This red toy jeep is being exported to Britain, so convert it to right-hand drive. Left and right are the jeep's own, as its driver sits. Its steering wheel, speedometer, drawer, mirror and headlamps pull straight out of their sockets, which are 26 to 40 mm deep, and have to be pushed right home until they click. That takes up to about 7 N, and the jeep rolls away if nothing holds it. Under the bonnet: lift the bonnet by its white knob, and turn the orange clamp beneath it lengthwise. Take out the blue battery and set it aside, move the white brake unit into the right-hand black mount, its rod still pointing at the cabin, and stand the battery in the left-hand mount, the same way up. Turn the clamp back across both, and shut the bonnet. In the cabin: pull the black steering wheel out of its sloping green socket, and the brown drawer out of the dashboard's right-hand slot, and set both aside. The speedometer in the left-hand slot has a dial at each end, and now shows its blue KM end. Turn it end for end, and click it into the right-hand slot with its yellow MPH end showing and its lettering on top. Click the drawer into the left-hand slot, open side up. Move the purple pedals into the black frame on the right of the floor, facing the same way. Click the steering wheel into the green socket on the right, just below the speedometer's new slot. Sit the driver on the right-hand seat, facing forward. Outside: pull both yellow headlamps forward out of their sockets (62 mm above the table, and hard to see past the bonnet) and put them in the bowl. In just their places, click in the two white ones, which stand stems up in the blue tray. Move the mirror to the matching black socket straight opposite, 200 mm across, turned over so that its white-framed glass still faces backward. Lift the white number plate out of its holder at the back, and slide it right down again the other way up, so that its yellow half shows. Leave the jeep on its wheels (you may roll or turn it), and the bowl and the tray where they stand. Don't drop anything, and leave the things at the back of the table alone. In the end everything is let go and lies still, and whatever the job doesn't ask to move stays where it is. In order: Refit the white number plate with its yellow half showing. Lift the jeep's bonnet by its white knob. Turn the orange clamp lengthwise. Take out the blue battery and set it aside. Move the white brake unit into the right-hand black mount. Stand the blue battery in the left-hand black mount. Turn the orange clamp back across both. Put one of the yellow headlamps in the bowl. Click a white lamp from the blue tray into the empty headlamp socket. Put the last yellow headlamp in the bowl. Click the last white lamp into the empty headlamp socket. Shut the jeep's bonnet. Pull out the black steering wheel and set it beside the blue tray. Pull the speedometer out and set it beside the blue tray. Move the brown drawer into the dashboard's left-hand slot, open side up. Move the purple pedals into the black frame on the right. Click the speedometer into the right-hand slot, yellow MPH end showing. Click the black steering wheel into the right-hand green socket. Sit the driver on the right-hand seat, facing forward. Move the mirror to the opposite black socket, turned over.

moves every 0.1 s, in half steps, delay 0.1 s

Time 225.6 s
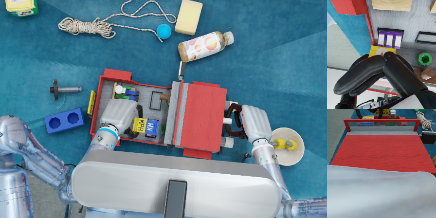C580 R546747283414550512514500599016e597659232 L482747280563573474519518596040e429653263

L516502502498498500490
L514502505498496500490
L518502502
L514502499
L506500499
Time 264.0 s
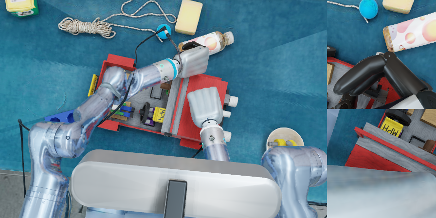C580 R524739289466594491476501597027e556641250 L516748333478593529598520509017e452662262

R503508506e508514501 L492500505
R501506506 L492500505
R499506506 L494500505
R501510506 L496500504
R502512504 L496500504
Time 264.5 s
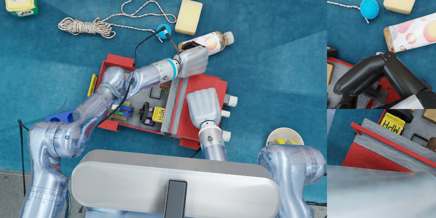C580 R523741290466594492476500597026e556645251 L515748334477593529597521509017e452662262

R504516502
R508516499
R500500500500500500500 L506500497
R500500500 L508500495
R502500500 L508500495
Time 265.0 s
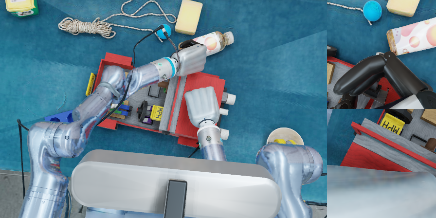C580 R523741291466594494476498597026e556646251 L514748335476593530597521510017e452662262

L506500495
L506500495
L506500495
R499496494 L507500489
R501492490 L507500485
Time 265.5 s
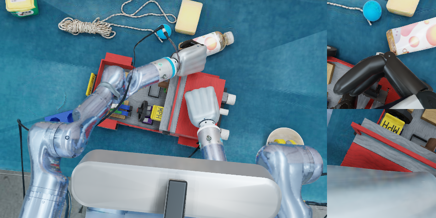C580 R523741291466594493476498597026e556645251 L514748335476592530597522510017e452662262

R499492488 L504500482
R499492490 L504500480
R499494488 L504500476
R499496484 L506500475
R499496486 L506500475498502498490
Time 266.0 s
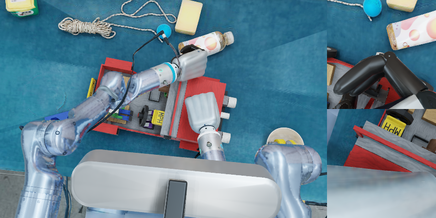C580 R523741286466594492476499597026e555646251 L514747330476592531597522510017e448660263

R499496486 L506500475498506498490
R499496494 L504500482498504498490
R499496494 L504500484498506498490
R499496494 L506500483498506498490
R499496494 L506500483500506498490
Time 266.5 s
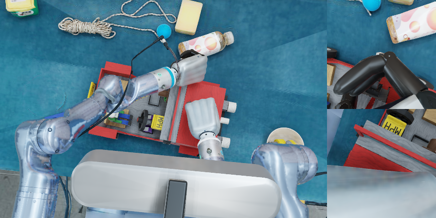C580 R523741283466594492476499597026e554647251 L514747327477593530597522507017e446659263

R499498494 L506502481498508498490
R499500492 L506502479498508498490
L507502485500508500490
L505502487
R501496506 L503502492
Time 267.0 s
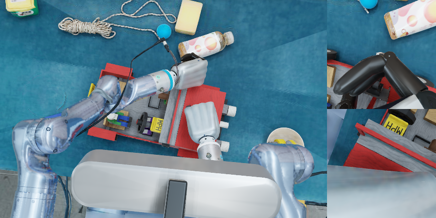C580 R522741281466594492475499597026e553649252 L515747325479593531598521502017e446658264

R500496504 L505502493
R500498504 L505502493
R500498504 L505502493
R500498504 L505502493
R500498504 L505502493
R500498504 L505502493
R500498504 L503502494
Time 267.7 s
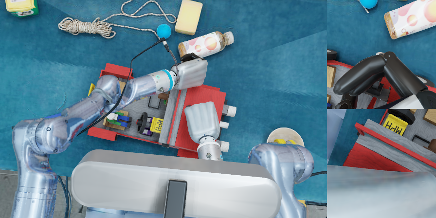C580 R522741281466594493476499597026e553649252 L515747325479593531598521502017e446658264

R500498504 L503502494
L502502496
L502502496
L502502496
L502504496
R500502500 L502504496
R500504500 L500502496
R502506500 L500502496
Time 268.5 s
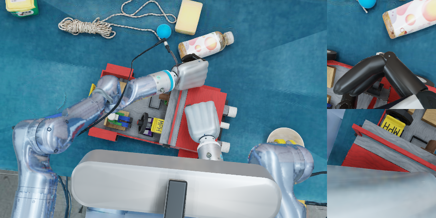C580 R522741281466594493476498597026e553649252 L515747324480593532598521501017e446658264

R500506500 L500502496
R500504500 L500502498
R502504500
R502504500
R502504500
R502504498
R502504498
R502504500
R502504500
R502506498
R502508498
R502508500
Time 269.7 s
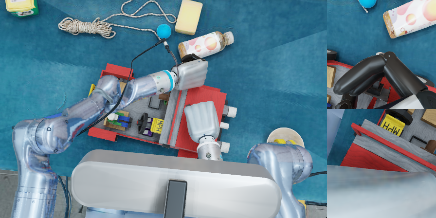C580 R522741281465594494476497597026e553650252 L515747324480593531598521501017e446658264

R504508498
R506508497
R506508497 L502502498
R506508497 L502502498
R506508497 L504500498
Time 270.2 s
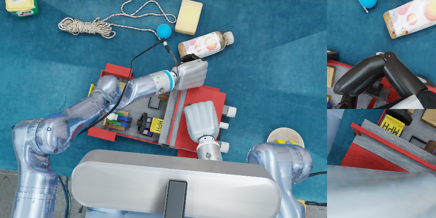C580 R522741281465594494475497597026e553650252 L515747324479593531598521501017e446658264

R506508497 L502500498
R506508497 L502500498
R506508497 L504500504
R506508497 L505500510
R506508497 L507500515
R504508496 L506498520
R501508494 L502498524
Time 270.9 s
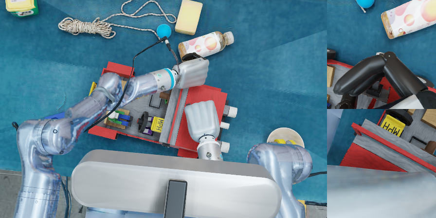C580 R522741282465594495476497597026e553650252 L516748325481593530598520501017e448659263

R499508492 L499498528
R499508492 L495496531
R499508490 L500500500500500500490
R499508490 L500500500
R499508490
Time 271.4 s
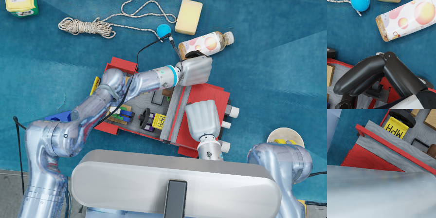C580 R523741282466594495476496597026e553650252 L518748327482594530598519499017e451661263

R499508490
R499508492
R499508492
R499500490
R499494490
R497478494 L500498502504502502490
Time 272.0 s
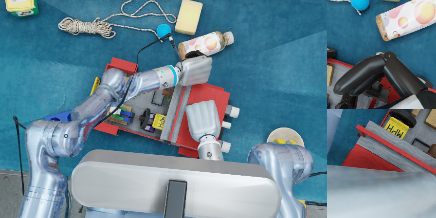C580 R523741281466594493476498597026e554648251 L519748327482594529598519499017e451661263

R498464500 L500496500508502501490
R494454501498492496500 L500494500510502501490
R490450497493484493500 L496494500510502501490
R482458498487476489500 L496496496
R480472496483470488500 L493500493
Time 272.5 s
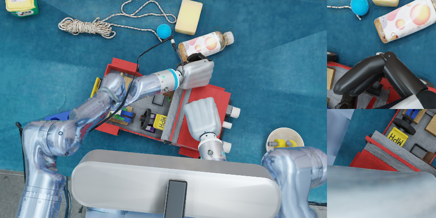C580 R521731281473595485466505594026e556634248 L519746326482591538598521497017e449660263

R476478496485468487500 L493500489
R478478498489466487500 L493500485
R480478498493464489500 L493500485
R480478500499462492500 L493500485
R480480502506462495500 L493500491
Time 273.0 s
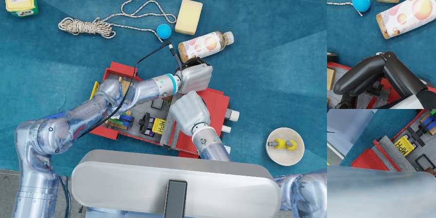C580 R517726281488595472443516580026e561620241 L518746323482591538598521497017e446659263

R484480503508462497500 L495500494
R484484501512462497500
R482488502516464497500
R483502494518466498500
R483512490522466498500
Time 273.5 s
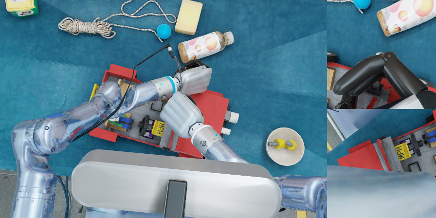C580 R512723281501598483418511557026e570622240 L518746321482591537598520498017e445659264

R480524484524470498500
R482528484526474498500
R489520485516484499500
R491516487512488501500
R491514491514486501500
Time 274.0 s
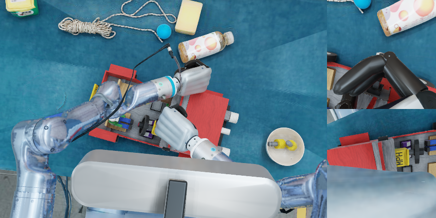C580 R509728278504600500409504541026e574633244 L518746321482591537598520498017e445659264

R493520489514486499500
R493514495512490499500
R495508494506494499500
R496506496506494499500
R496510496508492499500
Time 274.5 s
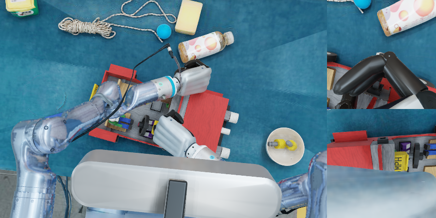C580 R507731277504599511405501532026e576642245 L518746321482591537598520498017e445659264

R495512494510492499500
R495510494510492499500
R495506494506496499500
hold
hold
